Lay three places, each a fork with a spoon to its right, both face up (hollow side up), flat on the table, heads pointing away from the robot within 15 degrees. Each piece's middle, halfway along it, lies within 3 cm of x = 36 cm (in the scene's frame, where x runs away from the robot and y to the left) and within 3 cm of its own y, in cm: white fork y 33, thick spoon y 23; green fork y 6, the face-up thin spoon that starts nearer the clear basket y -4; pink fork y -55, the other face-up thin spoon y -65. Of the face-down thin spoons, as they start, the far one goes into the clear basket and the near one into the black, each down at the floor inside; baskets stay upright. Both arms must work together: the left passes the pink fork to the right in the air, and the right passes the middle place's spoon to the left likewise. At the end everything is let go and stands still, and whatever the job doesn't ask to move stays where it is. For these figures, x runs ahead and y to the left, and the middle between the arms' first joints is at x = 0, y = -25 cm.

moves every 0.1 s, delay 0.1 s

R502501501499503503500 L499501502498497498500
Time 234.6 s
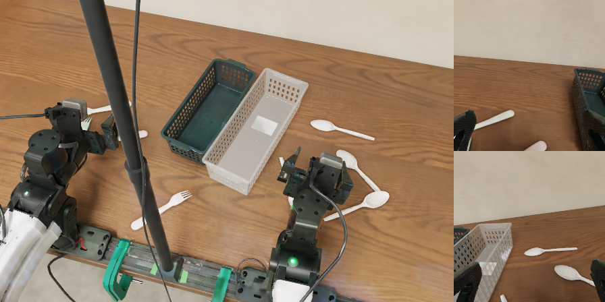C557 R551699375530505595595511469092 L435699405529511595595486473092

R505503502499505506500 L498502504496495496500
R510504503498511511500 L495505509492489493500
R516503503498516515500 L491505512489484490500
R519501503498520517500 L488503514488481488500
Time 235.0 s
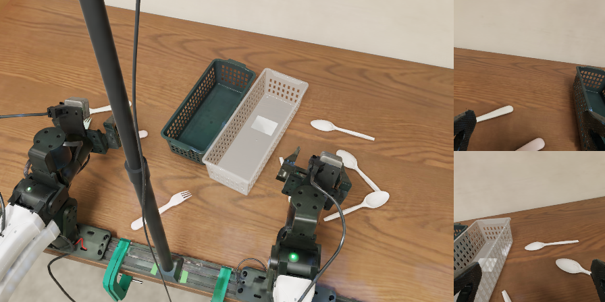C557 R551703377532513594593516466092 L436702407526517595595481477092

R522492503501522518500 L485500515489478487500
R523485503504523518500 L485498515490477486500
R523485504505524518500 L486499515490477485500
R521485505505523518500 L486498515490477485500
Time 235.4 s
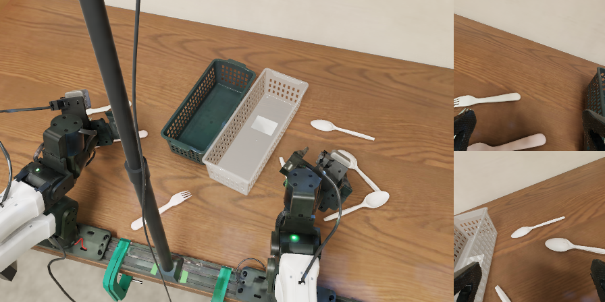C557 R556708378545528585581527448092 L434705411512531594595469499092

R520485506505523518500 L487497515491478485500
R520486507505523519491 L488498514490478485491
R519487507505523519491 L489501513490479485491
R519488508505523518490 L490501514490479485489
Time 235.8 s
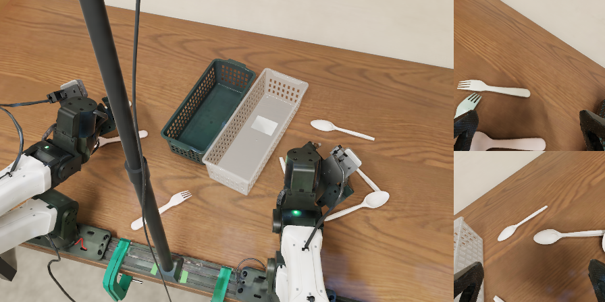C557 R561710380555542573562537431086 L431707416498544590588459523086

R521487508506523517494 L490500514491479485494
R521488509506523517491 L489500515491478485491
R520489510506523517493 L489500515491477485494
R519489511505522517491 L489501516491478486491
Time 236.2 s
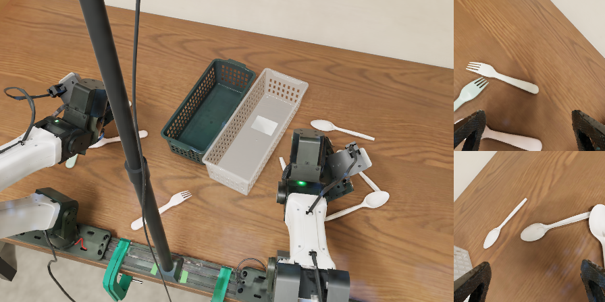C557 R566713381559557557539542418074 L429710420488559580577455545073

R518489513506522517494 L490501516492478486494
R517490514506521517491 L491502515491479485491
R516492514505521517493 L493503515490480485493
R516493514505521517491 L495504515490480484491
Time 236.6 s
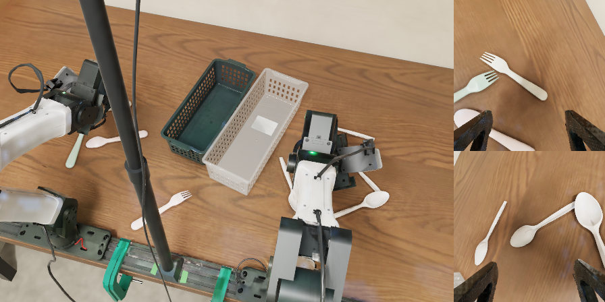C557 R572714383558570541512543410063 L426712424479571567560455566062

R516494515505521517494 L496505515490481484494
R516494516505520517491 L496506515490481485491
R516495516504520517493 L496507515490481485494
R516496516504520517491 L497508515490481485491
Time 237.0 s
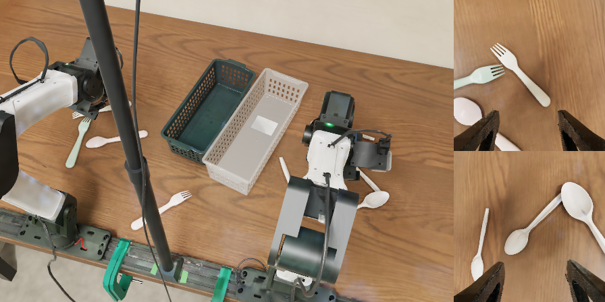C557 R577716384551582526485539409051 L424714428477582552539459582050

R516497516504520516494 L497508514489481485493
R516498516503520516494 L497508514489481485494
R515499516503520516500 L497509514489481485500
R516500516503520516500 L497510514489481486500
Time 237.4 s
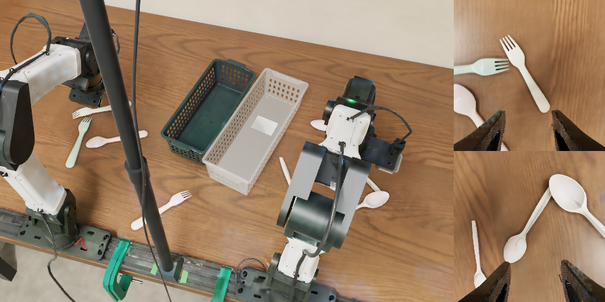C557 R581719386538591514460530413042 L422716432480591536517468593041

R516501516502520516500 L498510513488481486500
R516501516502520516500 L498511513488481486500
R515502516502519516500 L498511513488481485500
R515503515502519516500 L498512512488481485500
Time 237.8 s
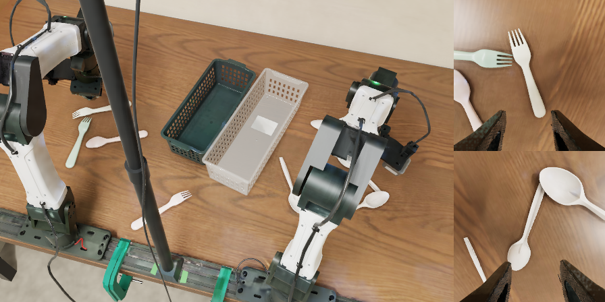C557 R586722388522597504439517423042 L420719436487597519496480598040

R515504515501519516500 L498513511488481486500
R512507513502515512500 L500514509491485489500
R509507512503511507500 L501515506494489492500
R507506509503508504500 L501514503496493494500
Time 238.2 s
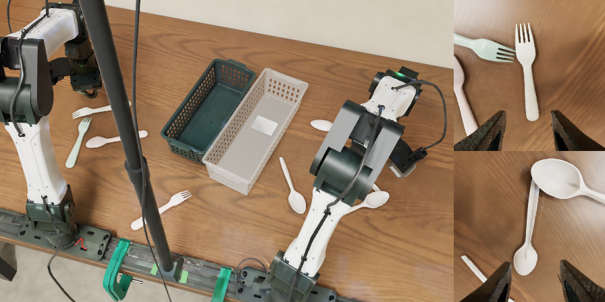C557 R590725390506600499425504434042 L419723440496600506478493597040

R508504509502506502500 L499512502496494495500
R509504509502505502500 L498512503497495496500
R510504508502505501500 L498512503497495497500
R511504508502505501500 L498512502497496497500
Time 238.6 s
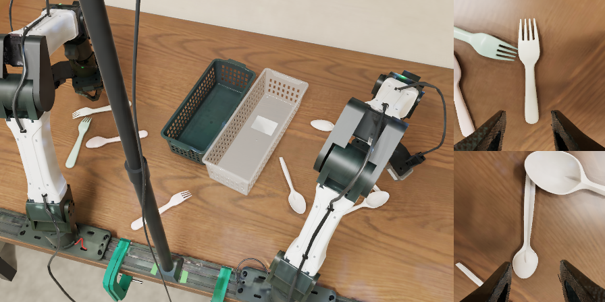C557 R589728391501600499422500438042 L419726440500600503473497596040

R510502507502504500500 L498510502497496497500
R509500507502503500500 L498507503498497498500
R509498507502502499500 L498505503499498498500
R509497507502502499500 L498504502
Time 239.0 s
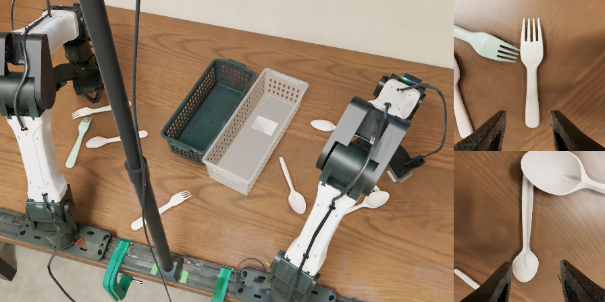C557 R590730391499600498420498440042 L419728440501600501471499596040

R509497507 L498504502
R510497507502502498500 L497504502
R507498504 L498503502
R504499502 L499502501
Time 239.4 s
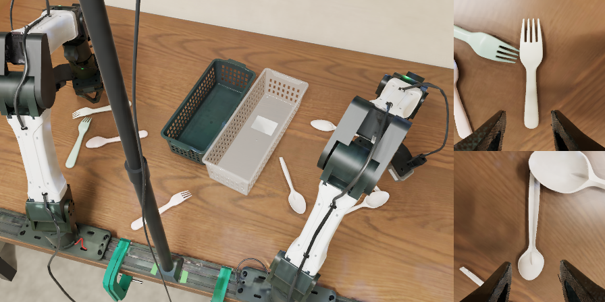C557 R591729392499600499420499441042 L418729440502600501470500595040

R503499501
R502500501
hold
hold
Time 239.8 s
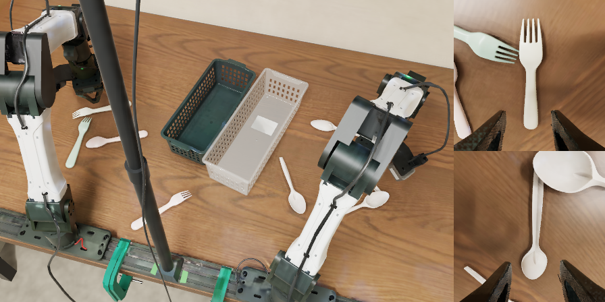C557 R592729392500600500419500441042 L418729440502600500470500595040

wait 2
R499510501
R497520502500502500500
R495519498
R490524492496501503500
R489525492496501502500
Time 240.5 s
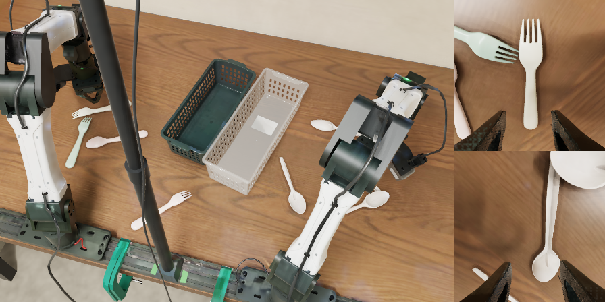C557 R594732395502600503418504443042 L418729440502600500470500595040

R489526492496501502500
R489525490495501503500
R489521491495500503500
R489519491496499502500
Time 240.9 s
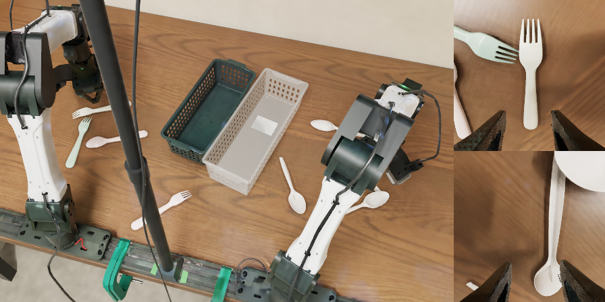C557 R594738395502600503417503445042 L418729440502600500470500595040

R489518491496499502500
R488517491496499502500
R488517491496499502500
R488516491496499502500
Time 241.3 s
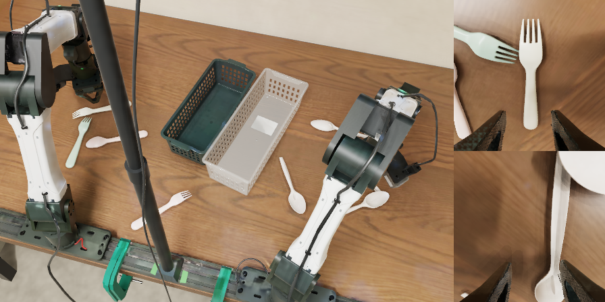C557 R594741395502600503416503445042 L418729440502600500470500595040

R488513491496499502500
R488511492496499502500
R488509492496499502500
R488509492496499502500
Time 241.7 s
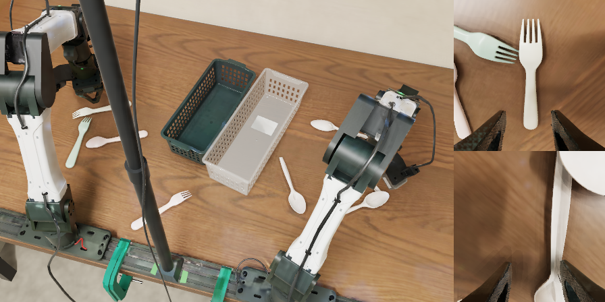C557 R594742395502600503416503446042 L418729440502600500470500595040

R489509492496498502500
R489509491496498502500
R491507493497499502500
R495504496
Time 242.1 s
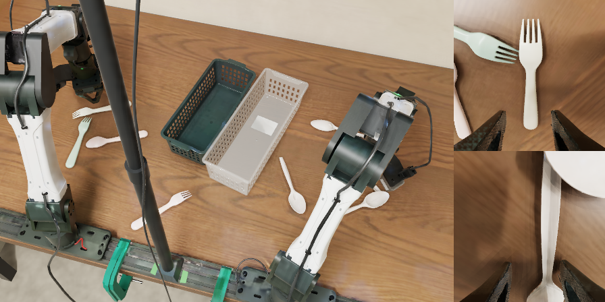C557 R592744394501600501416501445042 L418729440502600500470500595040

R497502497
R497502497
R497502497
R497502498
R497502498499500501460
R498502498499500501460
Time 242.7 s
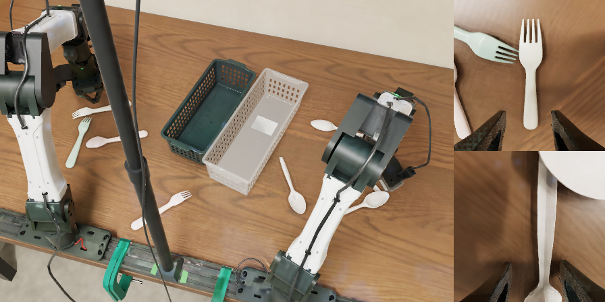C557 R592744394501600500417501445029 L418729440502600500470500595040

R498502498499500501484
R499502499500500501491
R499502499500500501491
R499502499499500501491
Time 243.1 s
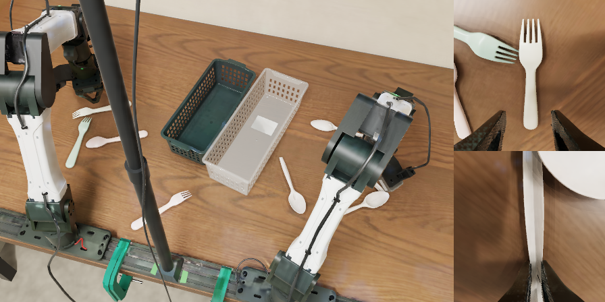C557 R591744394501600500417501445010 L418729440502600500470500595040

R494500502499498501491
R489499505500496501491
R485498508500495501491
R482498510500494501491
R482497510500494501491
R483496509500494501491
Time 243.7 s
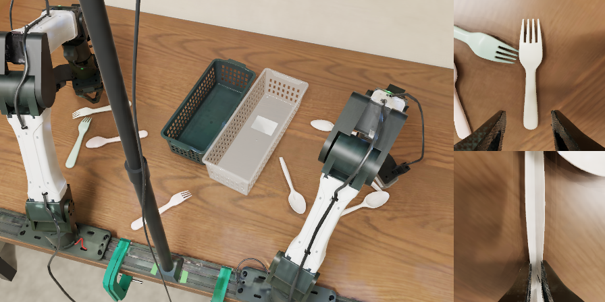C557 R588744396502600500419501441010 L418729440502600500470500595040

R488485507500496501491
R494473505
R498460508503496499491
R501446518507493497491
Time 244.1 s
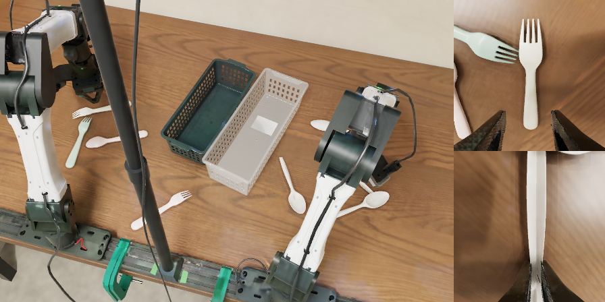C557 R581743393497600492422493438010 L418729440502600500470500595040

R502444523510492495491
R498442527512486494491
R492444525511480495491
R485445525510476495491
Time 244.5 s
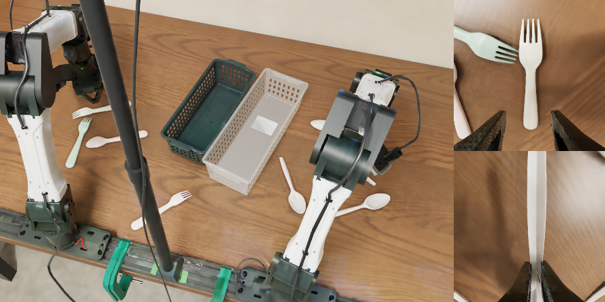C557 R577732396497600492430492429010 L418729440502600500470500595040

R483446526510474494491
R480448526510473494491
R479450525510473494491
R476454525510473495491
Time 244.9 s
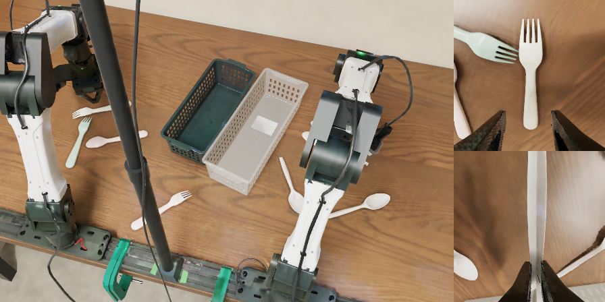C557 R568724400499600493448494415010 L418729440502600500470500595040

R474456525510473495491
R472460526510473495491
R470462526510473495491
R469466525510473495491
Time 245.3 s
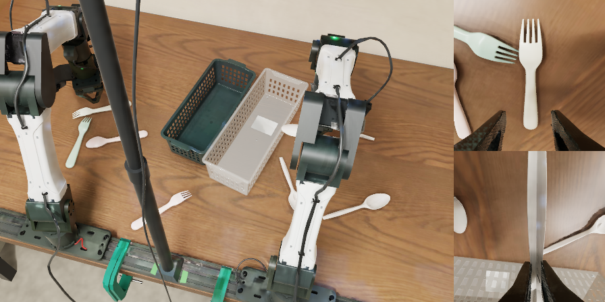C557 R556718405502600495474495404010 L418729440502600500470500595040

R469469524509473496492
R469473524509473496491 L500502500
R468476525508473497491 L500504500
R467481524507473497492 L499508499
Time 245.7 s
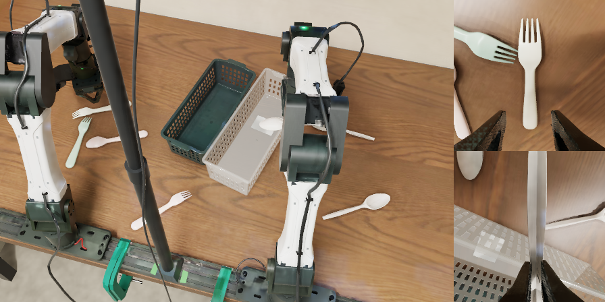C557 R541713410505600500505500400010 L418729441502600501470499595040

R466484524506474497492 L498513498
R466487523505474497492 L497516495498499500500
R466487524505474497492 L497519491496499500500
R466487524505473498491 L498519490496499501500
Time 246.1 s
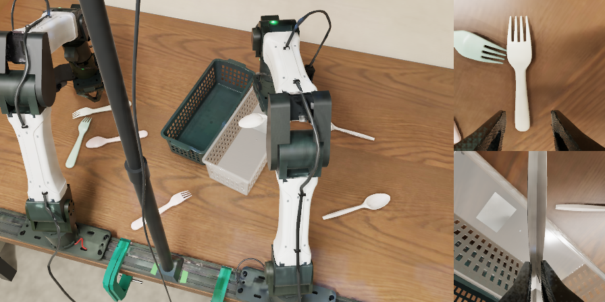C557 R529713414506600502528500404010 L418731443502600504469497595040

R465487525506473498492 L498519491496499501500
R464487524506473498492 L498519491496499500500
R464487524505473498492 L498519491496499500500
R464487524505473498492 L498519490497499500500
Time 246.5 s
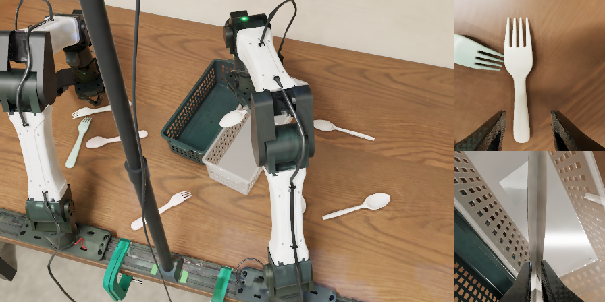C557 R514713419507600505556500417010 L417736443502600503469498595040

R464488525506473498492 L498519490497499500500
R466489523506474498492 L498518489496499500500
R470489520505477499492 L499517490496499500500
R476489518505480499492 L499515490496500500500
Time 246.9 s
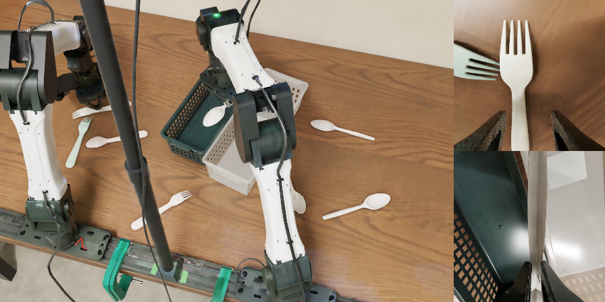C557 R501714423507600507575499434010 L417740443502600503468498595040

R486489515505487500492 L499511490497500500500
R490491513505490500492 L499510490497500500500
R492493513505492500492 L500510490497500500500
R492495513505492500492 L500510491497500500500
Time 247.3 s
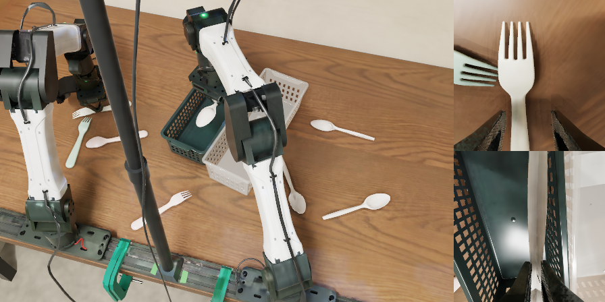C557 R497716425507599507582498443010 L417742443502600503468498595040

R491495511505493501492 L500510490497500500500
R492494512506494501492 L500510490496500500500
R492493512506494501492 L500510490496500500500
R493496510504494500492 L500509491497500500500
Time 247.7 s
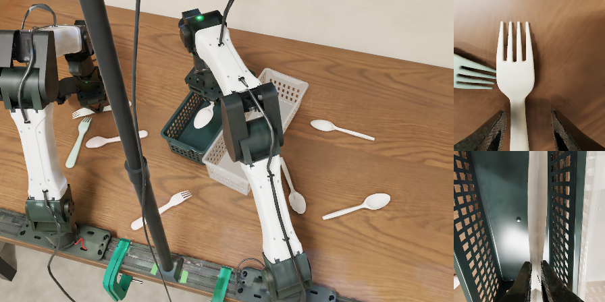C557 R495717425507599508585499447010 L417743443502600503468498595040

R493498509504494500492 L499508491
R495496510504496501492 L499507491
R497491509505497501492 L499507490497500500500
R499491508504498501492 L500506491497500500500
